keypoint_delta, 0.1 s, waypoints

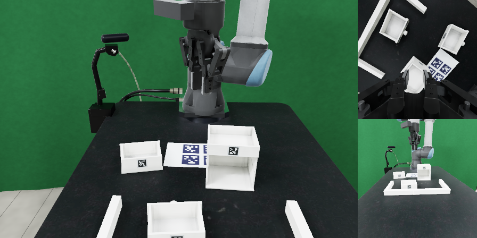R 45 185 571, 0 100 2, -53 -2 85, 28. Camera 444, 0 42 91, 100 0 0

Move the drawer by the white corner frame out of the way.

R486545449494500495506501502
